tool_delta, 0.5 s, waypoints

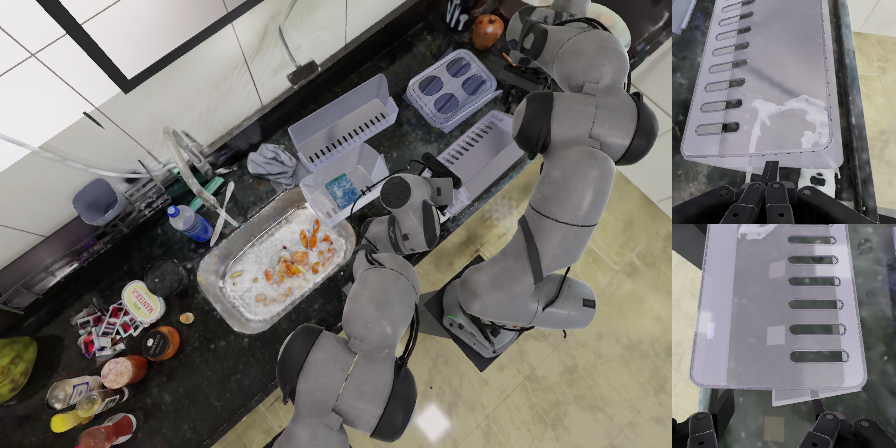R 544 1064 573, -10 85 -52, -60 37 71, 66. L 287 1059 341, 47 84 26, 66 -14 -74, 0. Camera 1122, 0 97 23, 100 0 0

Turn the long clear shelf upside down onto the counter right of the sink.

R500478446504502500522 L517499436500508502540
